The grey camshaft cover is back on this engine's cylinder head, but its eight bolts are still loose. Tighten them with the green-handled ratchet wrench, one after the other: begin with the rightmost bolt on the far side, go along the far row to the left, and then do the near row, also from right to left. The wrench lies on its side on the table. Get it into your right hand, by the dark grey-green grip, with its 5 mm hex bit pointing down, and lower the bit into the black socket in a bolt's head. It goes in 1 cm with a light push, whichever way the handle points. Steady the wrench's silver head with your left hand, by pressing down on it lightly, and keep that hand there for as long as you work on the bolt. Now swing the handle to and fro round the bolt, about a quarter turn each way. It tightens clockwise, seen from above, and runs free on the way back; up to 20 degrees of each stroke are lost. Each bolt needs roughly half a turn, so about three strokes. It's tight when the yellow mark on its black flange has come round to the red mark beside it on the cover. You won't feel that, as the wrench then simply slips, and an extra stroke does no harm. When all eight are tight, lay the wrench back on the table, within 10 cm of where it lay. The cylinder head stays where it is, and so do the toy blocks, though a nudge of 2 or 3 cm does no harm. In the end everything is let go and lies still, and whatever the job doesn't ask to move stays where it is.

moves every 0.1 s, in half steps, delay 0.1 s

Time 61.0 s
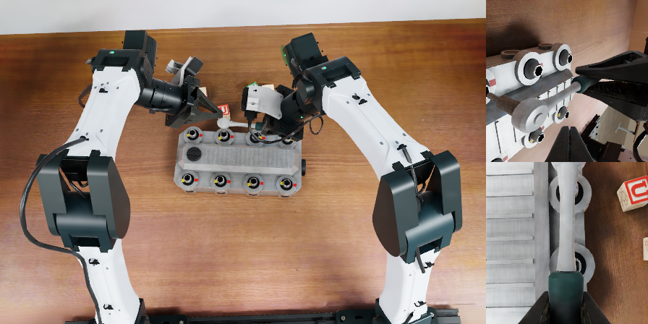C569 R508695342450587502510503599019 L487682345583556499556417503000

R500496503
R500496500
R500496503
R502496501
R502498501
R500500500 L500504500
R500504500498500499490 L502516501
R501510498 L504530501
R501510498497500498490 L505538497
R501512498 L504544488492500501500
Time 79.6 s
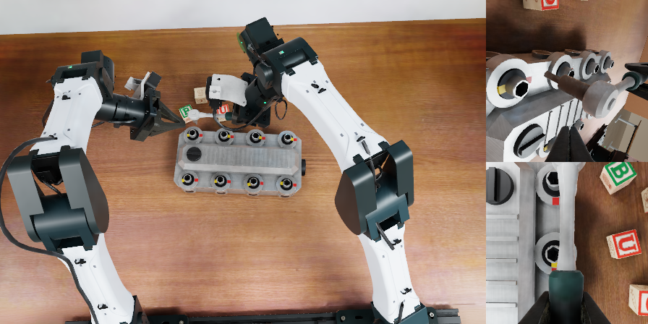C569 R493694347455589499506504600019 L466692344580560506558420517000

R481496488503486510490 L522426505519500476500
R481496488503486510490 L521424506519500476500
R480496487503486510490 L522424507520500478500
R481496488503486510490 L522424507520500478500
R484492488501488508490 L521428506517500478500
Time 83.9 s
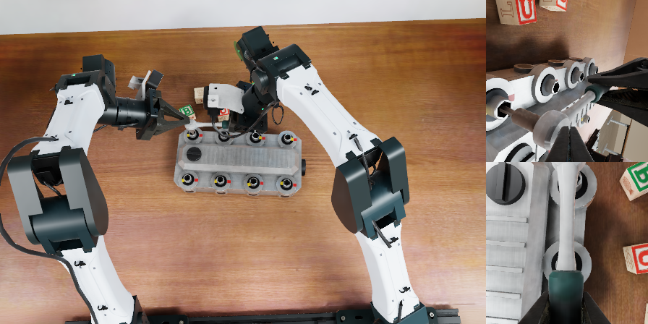C569 R491698345453588494499506600019 L468691346585551512550414510000

L502502501
L502506501
L503514500
L505522497
R502500494500506500490 L505522497
R501500488500512503490 L505520494
R502500466499540504490 L503520492
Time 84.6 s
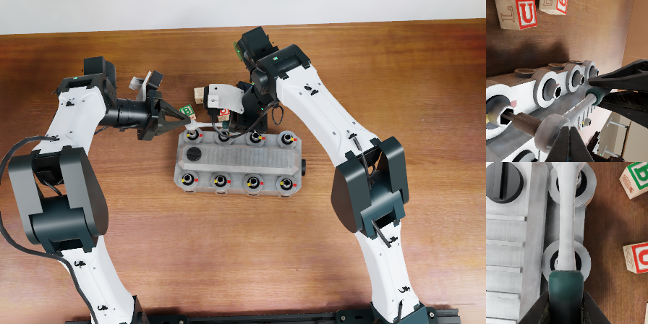C569 R490700345452588494500506600019 L469693346586550513549413509000

R503490444500566503490 L504514495
R491486427497592500490 L502512497
R479484420496606499490 L502512497
R466484420493616499490 L501512498
R455486424493618502490 L501514496
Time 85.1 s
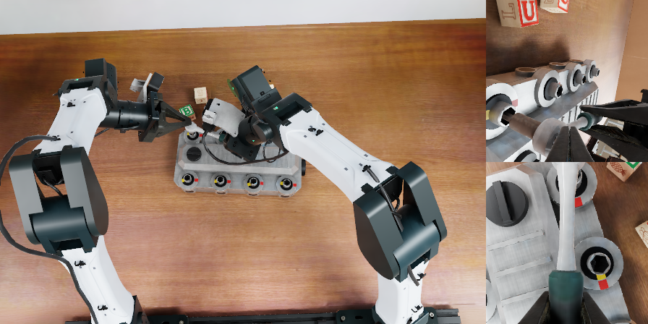C569 R487700333459588525554501584019 L469693346586549513548413510000

R445490434496620505490 L500512497
R437494440497620508490 L500512497
R435494456498614509490 L500512497
R433494472498608509490 L498512499
R450496486500582510490 L498512499
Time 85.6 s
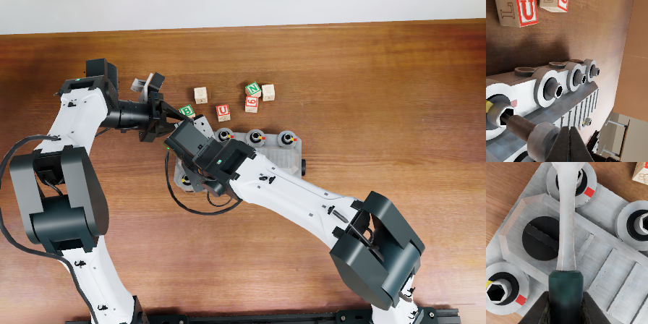C569 R476699324486589543593497536019 L469693346586549513548413510000

R467496494503560512490 L498510499
R487496497504530511490 L497508498
R501498498505508507490 L496508499
R527496501506474505490 L496508499
R549496506508444503490 L496508499
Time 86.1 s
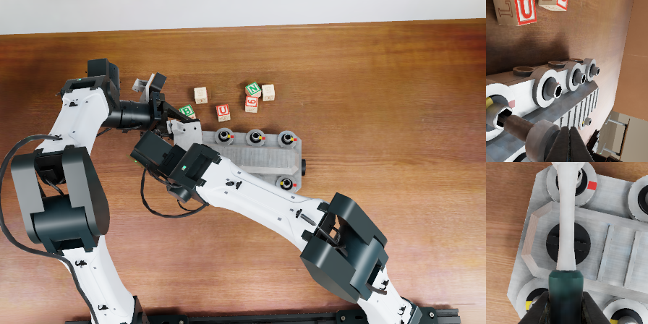C569 R472700323490588547598502518019 L470693346586549512548413509000

R567492515506414499490 L496508499
R576488527502396497490 L496508499
R573490540502388497490 L496508499
R568490549505384497490 L496508499
R559494557508382499490 L496508499
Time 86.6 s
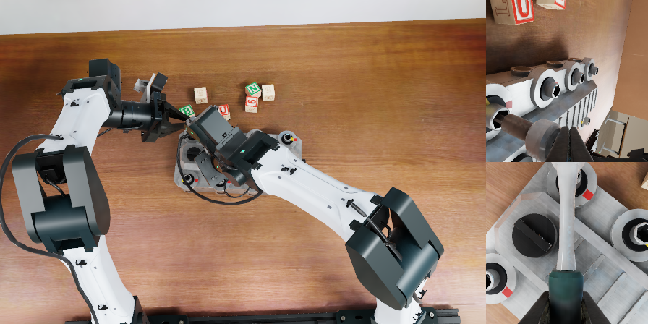C569 R484699329463588529572508569019 L471693346587548512547412509000

R549494564510382500490 L496510499
R531494568510386500490 L494508498
R517496569513392503490 L494510498
R504496554515416504490 L494510498
R497496539516440505490 L494510498
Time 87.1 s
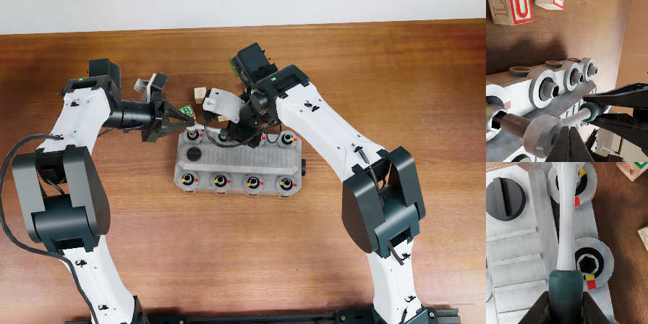C569 R490699342454589497515511598019 L471693346587548512547412509000

R497498513513470506490 L494510498
R500498497511492506490 L494510498
R498498470505526507490 L494510498
R500494449503558505490 L494508498
R489490430499586502490 L493508499
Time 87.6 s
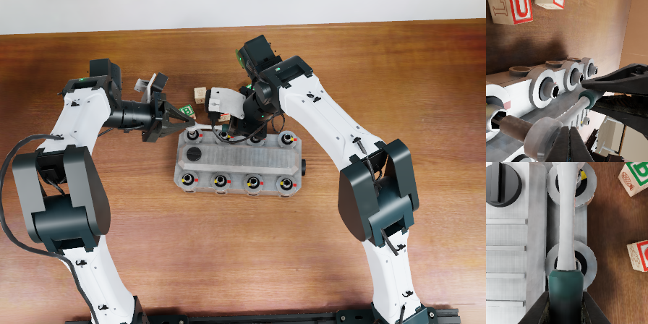C569 R491700342449586503513504599019 L471693346587548511547412509000

R478486421496604499490 L493508499
R465486422493614499490 L493508499
R455488424493618502490 L493508499
R444490433496620505490 L493508499
R437494440497620508490 L494508498
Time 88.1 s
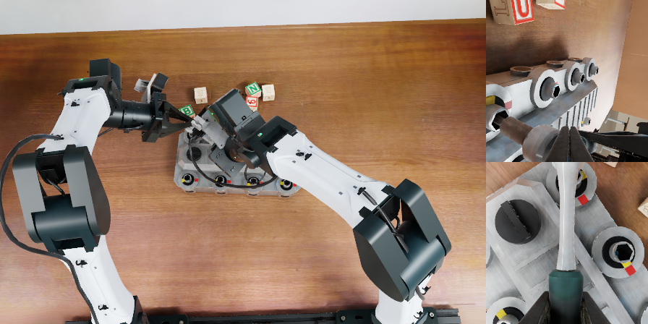C569 R484699329467588534571500570019 L471693346587549511548413509000

R434494458498614509490 L496506499
R433494472498608509490 L494506498
R450496486500582510490 L496506499
R467498494503560512490 L496506499
R483498499503536512490 L496506499
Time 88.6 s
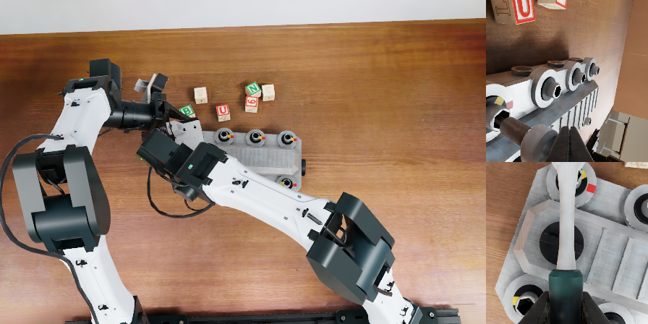C569 R472699323492589545598499519019 L471694346587549511548413509000

R491498498504522508490 L493506499
R497498500503512502490 L493506499
R500498500504508501490 L493506499
R500498500504506501490 L493506499
R500498500504506501490 L493506499
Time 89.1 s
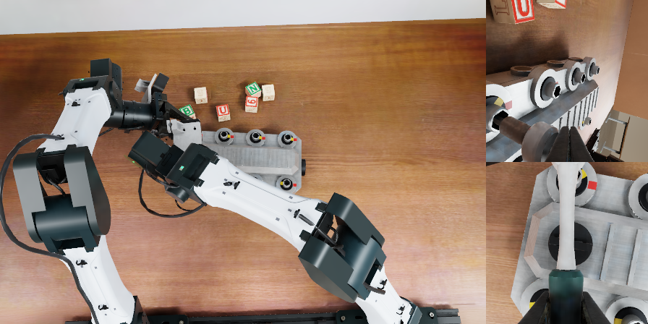C569 R471699323492589545599502514019 L471694345587549511548413509000

R502498501503506500490 L493506499
L493506499
L492506501
R504498501 L492506501
R504498501 L492504501
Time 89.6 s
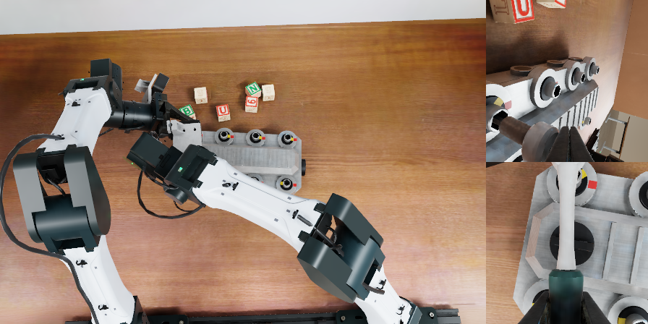C569 R471699323492589546599503512019 L471694345587549511548413509000

R504498501 L493506499
R509498502504494498490 L492506501
R514498501504488498490 L492506501
R536498503504460498490 L492506501
R556496506503434500490 L492506501
R570492517500406497490 L492504501
R577490528498390496490 L492506501
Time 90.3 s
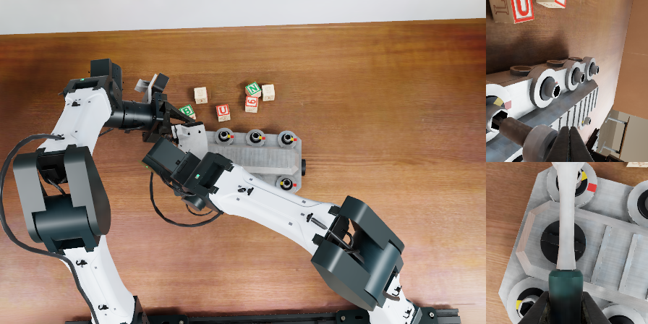C569 R476700324481586546594503533019 L471694345587549511548413509000

R576490542498382496490 L492506501
R573494553501378496490 L492506501
R561496561504376498490 L492506501
R551498568507376501490 L492506501
R531498573508382503490 L490506500
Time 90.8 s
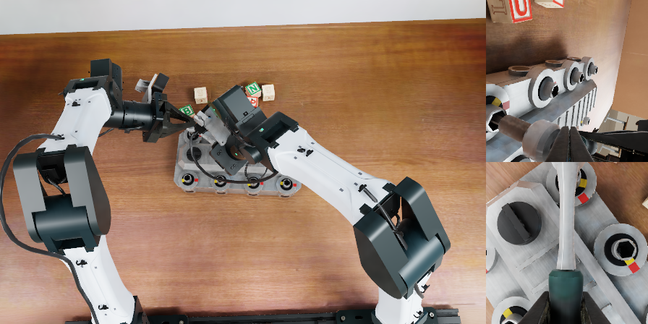C569 R488699334458589517551508586019 L471693345587548511547412509000

R519502573509386505490 L490508500
R507502556511412506490 L490508500
R499504540513434510490 L490508500
R498504516510466510490 L492508501
R499506502507486511490 L490508500
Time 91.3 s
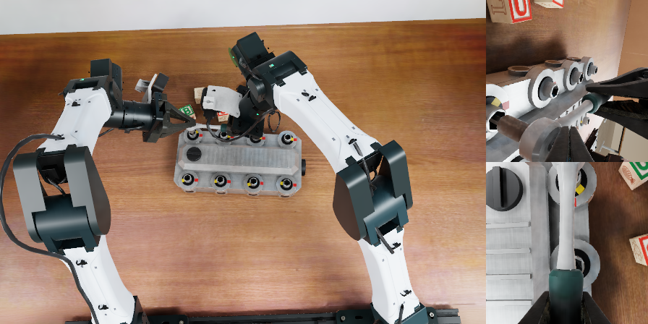C569 R490699344456590497507507600019 L471693345587548511547412509000

R500506474504522511490 L490508500
R500504452501552511490 L490508500
R489498433497582508490 L492508501
R480492425495598503490 L492508501
R465492424492608504490 L492508501
